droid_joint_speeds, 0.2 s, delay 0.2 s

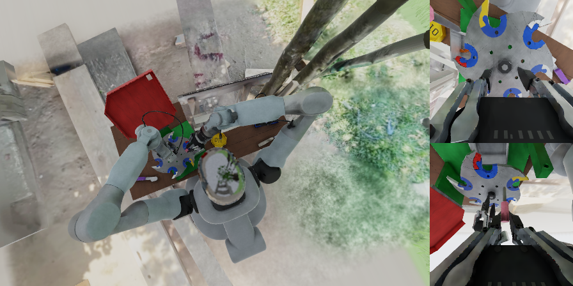R joints -98 -51 90 129 -78 23 27, 232 104 655, -13 70 -71, -98 -18 0, 16. L joints 69 57 -46 -127 -39 -29 58, 262 200 573, -12 -5 -99, -39 92 0, 49. Camera 51 23 1626, 17 -7 -98, -37 -93 0

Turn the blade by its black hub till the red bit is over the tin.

[-0.13, -0.40, 0.14, -0.08, 0.22, -0.09, -0.32, 1.00, -0.40, -0.22, 0.19, -0.08, -0.05, 0.17, 0.23, 0.41]
